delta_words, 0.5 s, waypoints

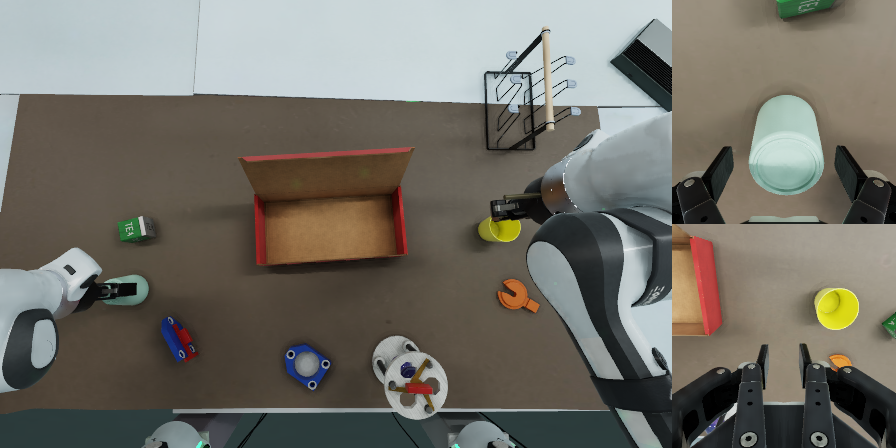R 331 609 108, 0 100 0, 100 0 7, 30. L -492 808 -39, -1 100 -1, 100 1 7, 88. Camera 882, 2 99 15, 100 -2 0

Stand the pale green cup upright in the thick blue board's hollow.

R away 1 tipaway 0 open 1 L right 3 down 5 near 2 tipaway 1 close 4
